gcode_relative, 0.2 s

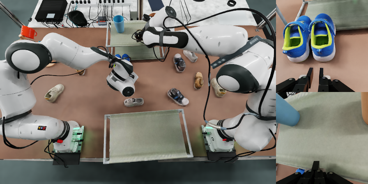R 627 25 225, 32 47 -82, 13 -88 -45, 0. L 441 135 41, 71 15 -69, 6 -99 -15, 16. Camera -50 18 932, 35 1 -94, -1 -100 -1

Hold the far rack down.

T1 G91 G1 X0.4 Y-0.6 Z-0.4
T2 G91 G1 X-0.1 Y-0.4 Z0.4 A0.0 B-0.1 C-0.1 S16.4
